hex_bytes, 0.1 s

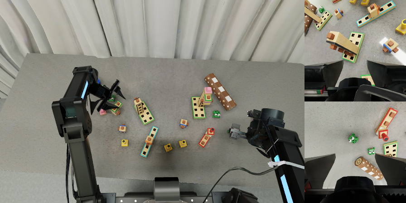R 361 743 195, 8 96 28, -95 -1 31, 79. L -170 809 383, 64 76 -10, -59 41 -69, 52. Camera 936, -2 90 43, 100 2 0

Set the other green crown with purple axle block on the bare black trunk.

8008008008008008000F57DF8017F67947F68BB5F5
